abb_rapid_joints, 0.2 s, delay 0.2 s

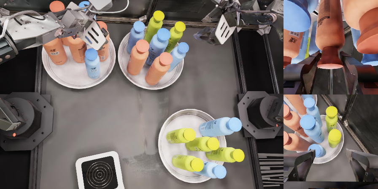R joints -35 -8 10 0 54 0, 254 -122 258, 31 46 -83, 83 -56 0, 65. L joints 40 -22 36 5 33 -3, 262 197 207, 42 -49 -77, 77 64 1, 36. Camera -109 192 846, 23 -18 -96, -5 -98 17
T_ROB_R: MoveAbsJ [-34.7,-7.7,9.7,-0.3,54.5,-0.1], vmax, fine, tool0;
T_ROB_R: g_MoveTo 65.4;
T_ROB_L: MoveAbsJ [39.8,-21.6,36.0,5.4,33.1,-3.1], vmax, fine, tool0;
T_ROB_L: g_MoveTo 36.2;

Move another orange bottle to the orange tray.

T_ROB_R: g_MoveTo 65.5;
T_ROB_L: MoveAbsJ [39.9,-21.3,36.0,5.3,33.0,-3.1], vmax, fine, tool0;
T_ROB_L: g_MoveTo 66.0;
